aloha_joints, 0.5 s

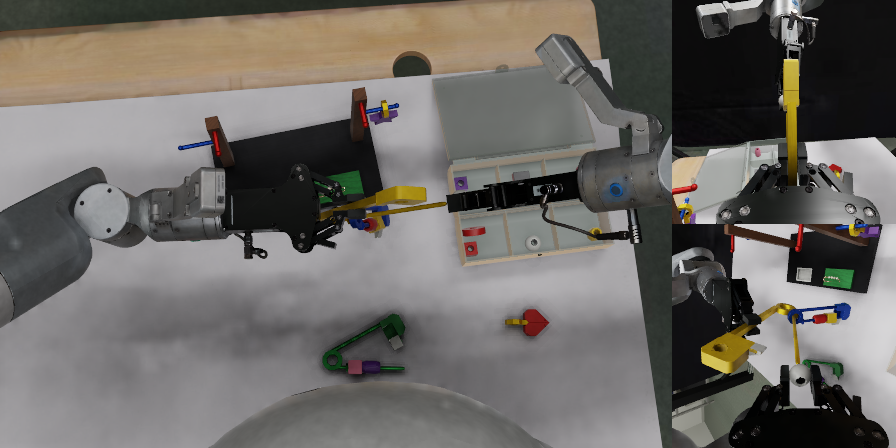R joints 68 77 -89 -114 130 47 -4, 324 -139 245, 8 75 -66, 18 -66 -73, 19. L joints -57 40 108 -78 -71 -47 -46, 332 -25 226, -6 -99 11, -100 6 -4, 8. Camera 133 11 1190, 19 -2 -98, -8 -100 0
[-0.992, 0.693, 1.886, -1.363, -1.239, -0.829, -0.797, 0.11, 1.183, 1.345, -1.552, -1.989, 2.266, 0.814, -0.063, 0.27]

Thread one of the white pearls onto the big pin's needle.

[-0.990, 0.693, 1.885, -1.363, -1.239, -0.830, -0.798, 0.00, 1.181, 1.322, -1.556, -1.986, 2.277, 0.811, -0.086, 0.00]
